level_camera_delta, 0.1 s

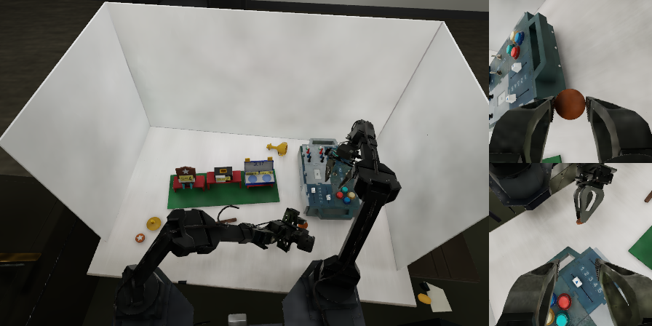R 325 840 503, -39 70 -59, -76 11 64, 45. L 221 962 389, 67 63 40, -23 68 -69, 35. Camera 1059, 0 82 57, 100 -1 0

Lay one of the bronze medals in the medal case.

R461506495493491504510 L487488501512503500465
